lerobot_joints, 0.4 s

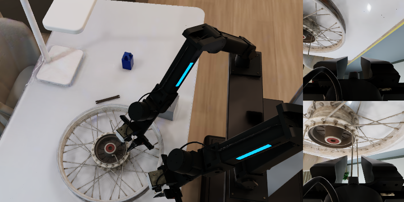R joints 44 139 85 10 -2 -5, 410 162 150, 47 53 -70, -76 65 -1, 25. L joints 11 67 16 6 -8 -11, 274 332 239, 63 29 -72, -41 91 0, 25. Camera 246 607 1218, 8 -52 -85, -99 -15 0
{"right_j1.pos": 44.1, "right_j2.pos": 139.4, "right_j3.pos": 85.0, "right_j4.pos": 10.0, "right_j5.pos": -1.6, "right_j6.pos": -5.4, "right_grip.pos": 30, "left_j1.pos": 10.5, "left_j2.pos": 67.4, "left_j3.pos": 16.3, "left_j4.pos": 5.6, "left_j5.pos": -8.2, "left_j6.pos": -11.1, "left_grip.pos": 30}

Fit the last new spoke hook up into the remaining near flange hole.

{"right_j1.pos": 43.4, "right_j2.pos": 130.2, "right_j3.pos": 72.6, "right_j4.pos": 13.1, "right_j5.pos": -0.9, "right_j6.pos": -4.5, "right_grip.pos": 31, "left_j1.pos": 10.5, "left_j2.pos": 67.4, "left_j3.pos": 16.3, "left_j4.pos": 5.6, "left_j5.pos": -8.2, "left_j6.pos": -11.1, "left_grip.pos": 32}
